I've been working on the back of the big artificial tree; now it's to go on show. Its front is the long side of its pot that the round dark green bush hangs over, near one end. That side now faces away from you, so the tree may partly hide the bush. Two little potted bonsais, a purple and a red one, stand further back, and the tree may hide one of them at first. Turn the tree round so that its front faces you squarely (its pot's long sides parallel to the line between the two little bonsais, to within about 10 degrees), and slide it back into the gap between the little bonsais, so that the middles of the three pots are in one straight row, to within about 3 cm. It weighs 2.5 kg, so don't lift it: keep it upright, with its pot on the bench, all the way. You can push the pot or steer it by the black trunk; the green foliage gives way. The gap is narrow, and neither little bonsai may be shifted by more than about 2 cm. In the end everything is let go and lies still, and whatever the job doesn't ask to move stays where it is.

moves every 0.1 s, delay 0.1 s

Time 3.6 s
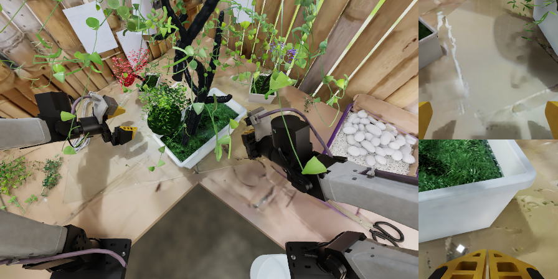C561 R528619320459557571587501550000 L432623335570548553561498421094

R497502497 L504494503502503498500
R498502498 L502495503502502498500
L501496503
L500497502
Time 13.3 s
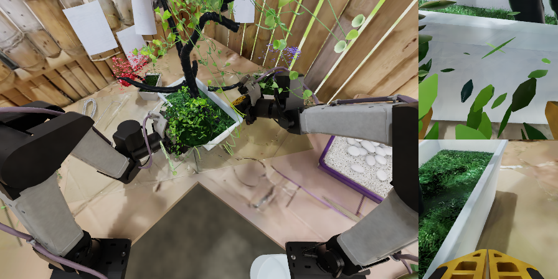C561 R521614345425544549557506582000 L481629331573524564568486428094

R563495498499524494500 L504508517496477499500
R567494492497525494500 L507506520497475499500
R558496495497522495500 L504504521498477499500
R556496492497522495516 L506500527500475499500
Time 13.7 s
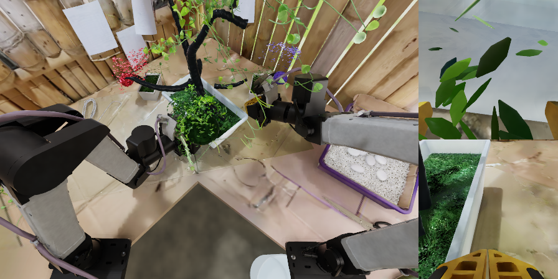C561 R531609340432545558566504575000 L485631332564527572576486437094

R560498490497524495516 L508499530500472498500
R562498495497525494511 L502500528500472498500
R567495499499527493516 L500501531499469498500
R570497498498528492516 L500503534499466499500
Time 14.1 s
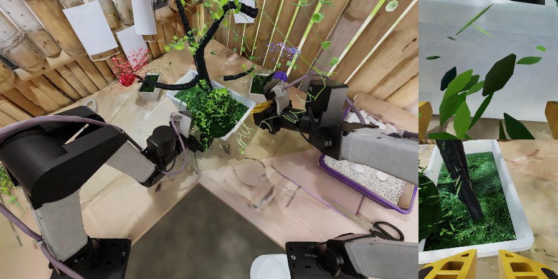C561 R535605331433545559569507572024 L494631337553526581585486449094

R569499498498528491523 L500502539500462499500
R564499501499527491516 L497500541501460498500
R561501502499526492523 L491499541502462498500
R560505501498526492516 L485498542502465498500
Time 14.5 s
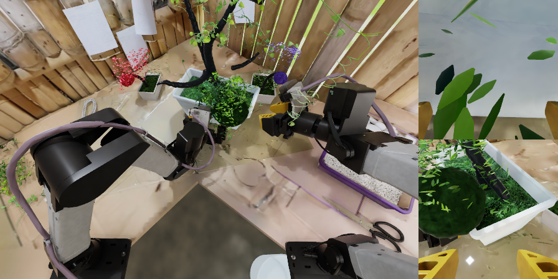C561 R542601325438546564574507567055 L504632345532528590595488470094

R559505502497526492523 L478498542502472498500
R557505503497525492516 L474498542503478498500
R556506504498525492523 L471499542503482498500
R555507503498524492516 L470500545502485499500
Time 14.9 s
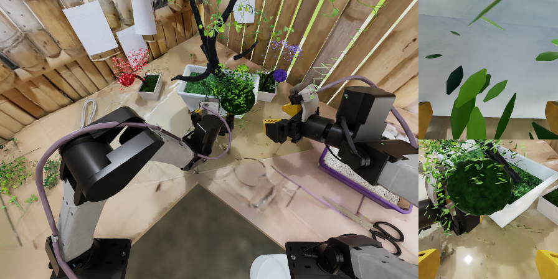C561 R546598322442546567578507562086 L507632354522527594597487481094

R554507502497524492507 L469500545501486500500
R553507503497523492500 L470501541501487500500
R551508505498523492500 L471501536501488500500
R550510506498522492500 L472503531501489501500
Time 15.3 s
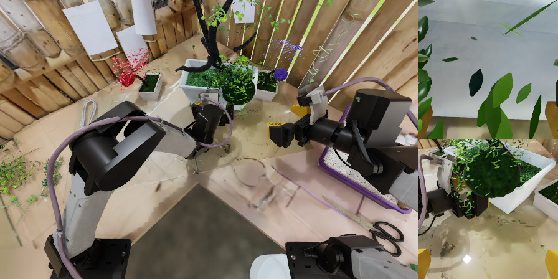C561 R549596319444546569580506560093 L506631363519526595598486484094

R549512506497522492500 L473503528500489501500
R548511507496522492500 L473504526500490501500
R547511507497522492500 L473503525500490501500
R546510509497521492500 L473504522500490501500
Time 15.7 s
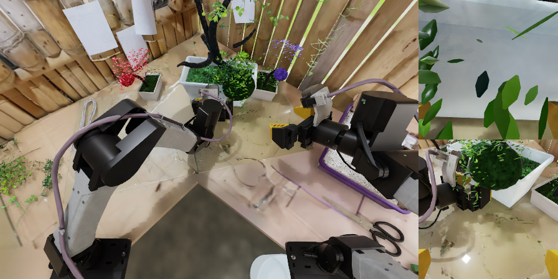C561 R550596318446547570581507559093 L506631366519526595598485485094

R547509508498522492500 L473504516500490501500
R548510507497522492500 L473504511500490501500
R548509507498522492500 L473505509500490501500
R547511508497521492500 L473505509500490501500
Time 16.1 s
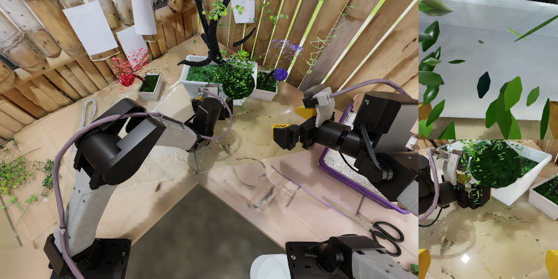C561 R551595317447547571582506557093 L506631367519526595598485485094

R546513508497521492500 L473505510500490501500
R545513509497521492500 L473505510500490501500
R544512509497520492500 L473505510500490501500
R544512509497520492500 L474505509500490501500
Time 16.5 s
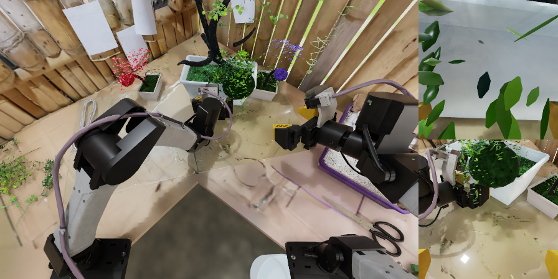C561 R552595317447547571582506557093 L506631367518526595598485485094

R544512509497520492500 L475505508500491501500
R538510509498518493500 L476505507500491502500
R530508507499514494500 L479506506500492502500
R521506505499511495500 L482506504500493501500
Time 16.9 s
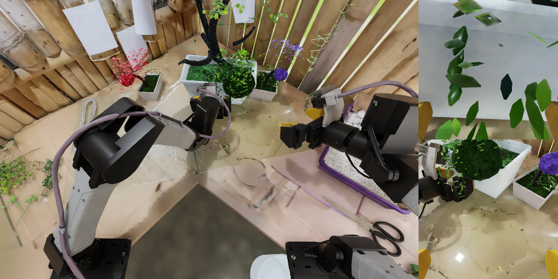C561 R559597318457550575588505548093 L503631369516526595598485488094

R514504504499508496500 L486506503500494501500
R509502503500505497500 L490506501499496501500
R506501502500503498500 L494505500
R503500501 L498505499
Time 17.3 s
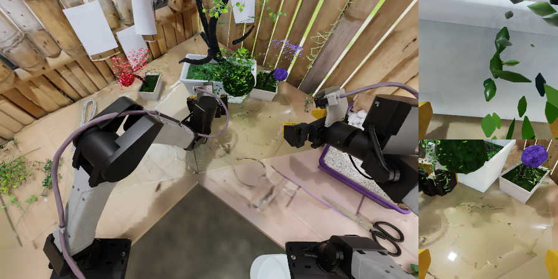C561 R562598319463552577591502542093 L500631370511525596599486492094

L499505499
L500504499
L500504499
L501503499
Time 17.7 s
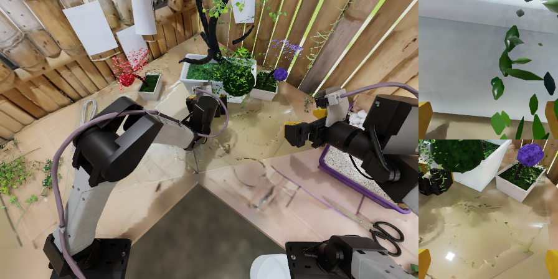C561 R563598319464552578591501541093 L499631370510525596599486493094

L501503499
L501503499
L502503499
L502502499
L502502499
L503502498
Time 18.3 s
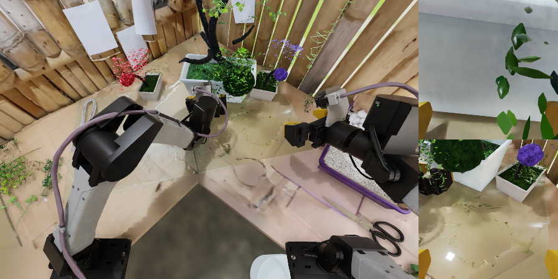C561 R563598319464552578591501541093 L499631370509525596599486494094

L503501498
L503501498
R503504511501496502496 L505501497
R506509523502493504500 L507501496
R507514534503489505488 L509501496
R505512537504485506490 L511501495
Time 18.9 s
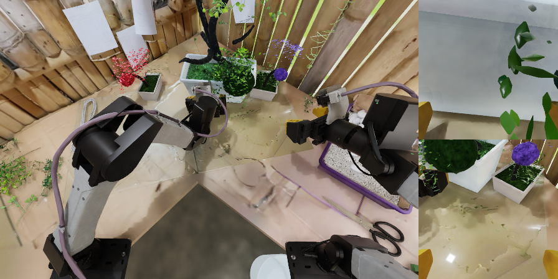C561 R566603325461551576590505543085 L498631370509526596599486495094

R503504539506483506500 L514500494
R501502540507483506491 L518499494500504500500
R499502541508482506491 L521498493501505500500
R499504540508483506500 L525497492501506499500
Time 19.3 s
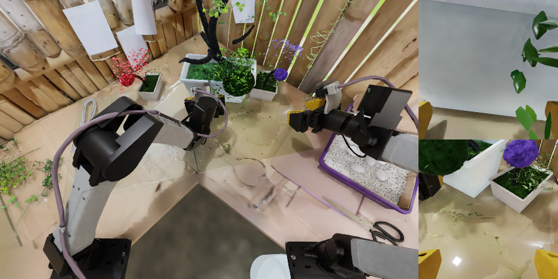C561 R569608338448546572583509554072 L497633370506526596599487497094

R499505540508483506491 L527496492501506499500
R498506540508483506491 L529495492501506499500
R497506540508484506495 L530494493501506499500
R495506540508484506490 L532493493501507499500
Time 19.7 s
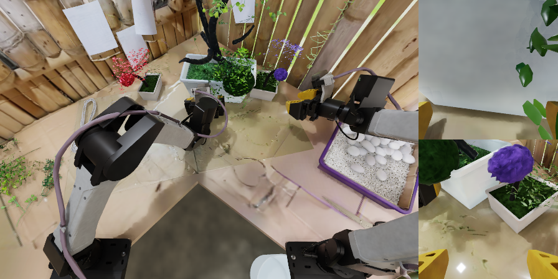C561 R570612352436539566574512566063 L497634370505527596599488498094

R493506540508484507491 L534492492502508498500
R493507540507484507500 L534492492502508498500
R488508537506485507491 L534493492502507498500
R485508533506485506491 L535492492501507498500
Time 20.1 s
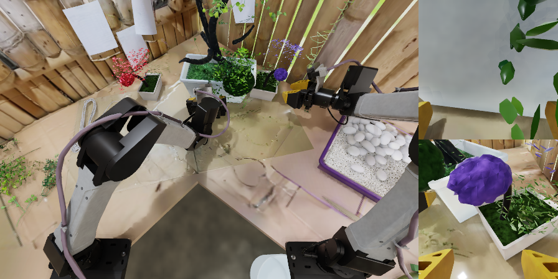C561 R570616366425531559565512575050 L499634370506527596599488497094

R483507527505487506495 L534492492501507498500
R482507522504488505500 L532491492502507498500
R482505514503490504500 L529492492502507498500
R482504512502491503495 L528493492502507498500
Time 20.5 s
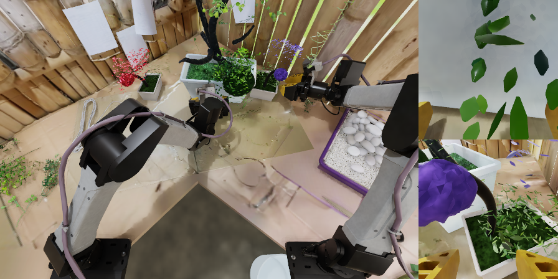C561 R569617373420526554558512581045 L501634370507527596599488497094

R483504510502492503495 L529492492502507498500
R484506510502493503500 L529492492502507498500
R484507508501493503500 L530491492502507498500
R486507508501494503500 L530490492502507498500
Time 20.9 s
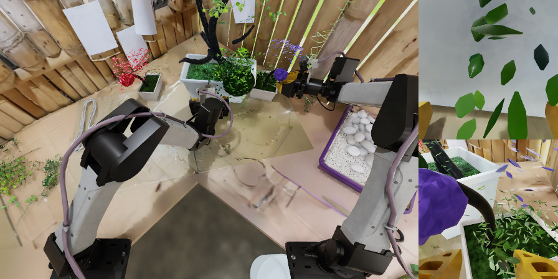C561 R566618377416523550553511584041 L501634370507527596599488496094

R486505508501494502500 L530491492502507498500
R486506508501494503500 L529491492501507499500
R486506507500495502500 L528492492501507499500
R488507504500496502500 L527491492502507498500
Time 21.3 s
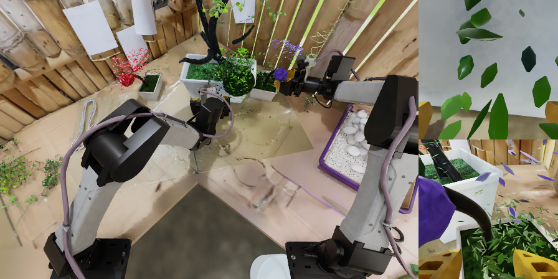C561 R564618379415521548551510586041 L502634370507527596599488496094

R489506502499496502500 L528491492502507498500
R491505501499497502500 L524493493501506499500
R491506501499497502500 L516495496501504499500
R491506501499497502500 L506499499
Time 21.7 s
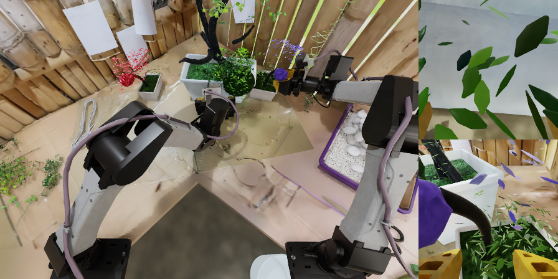C561 R564618380415521547550510586041 L509631368512525596599486491094

R491506501499497502500
R492505501
R495502501
hold
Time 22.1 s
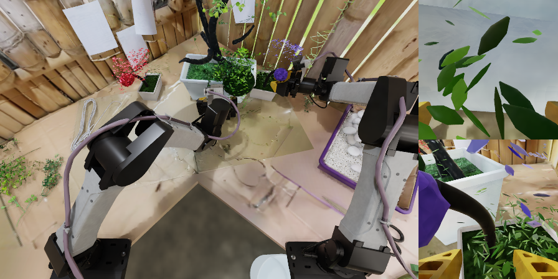C561 R561620380413520545548513587041 L509632368513526596599486490094

hold
hold
hold
hold
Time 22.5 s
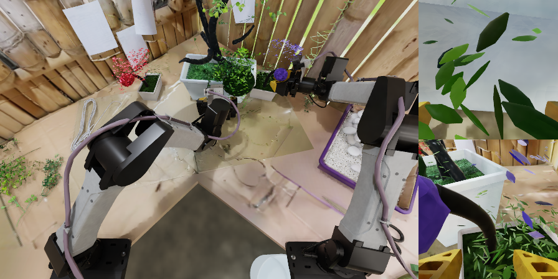C561 R561619380413520545548512587041 L509632368513526596599486490094

R496502503
R492504506
R490505506
R490505505
R493505506
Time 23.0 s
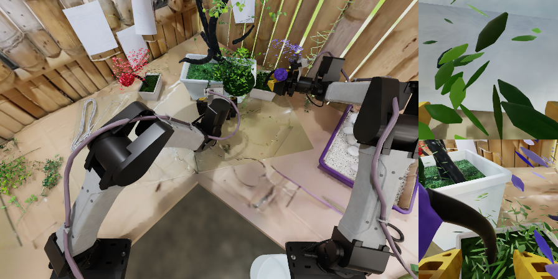C561 R558620381412519543546512588041 L509632368513526596599486490094

R494504507
R495504507499502498500
R495505507499503498495
R496505507499503498495
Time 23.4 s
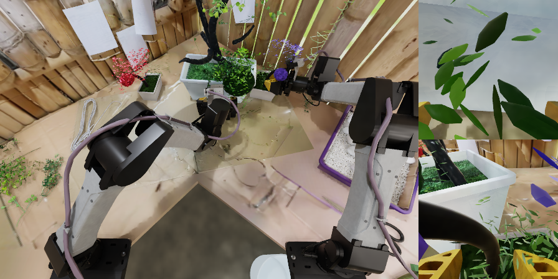C561 R556620382412519543545511588038 L509632368513526596599486490094

R498506505499503499495
R501505504499503499495
R502504504498503499495
R502504503498503498495
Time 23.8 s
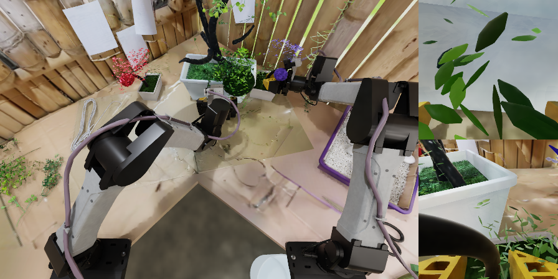C561 R555621383412518543545511588031 L509632368513526596599486490094

R502504503499503498495
R502503502499502499495
R501502501500501499495
R500502500500501499495
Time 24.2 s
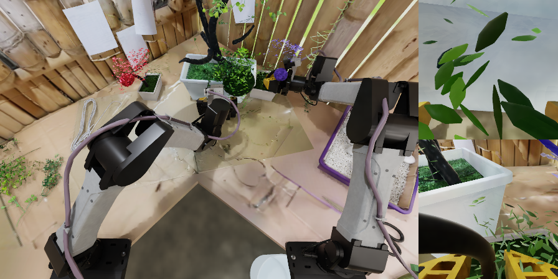C561 R555621384413520545547512587023 L509632368513526596599486490094

R500501500500500500495
R500501499500500500495
R499501499500500500495
R499501499500500500495
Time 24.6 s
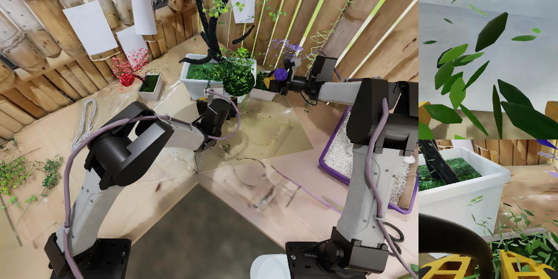C561 R556621384413520545548511587016 L509632368513526596599486490094

R499501499500500500495
R500501499500499500495
R500501499500500500495
R500501499500500500495
